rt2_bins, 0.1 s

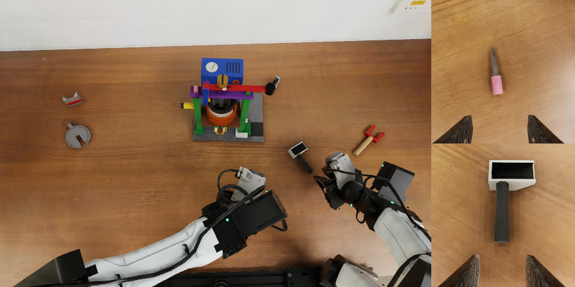R 260 -274 50, 61 35 -71, 49 -87 0, 34. L 189 -45 94, 43 -21 -88, -38 -93 3, 45. Camera 70 30 787, 37 -2 -93, -3 -100 1

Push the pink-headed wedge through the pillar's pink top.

0 128 128 128 128 128 128 167 128 127 124 128 128 130 139
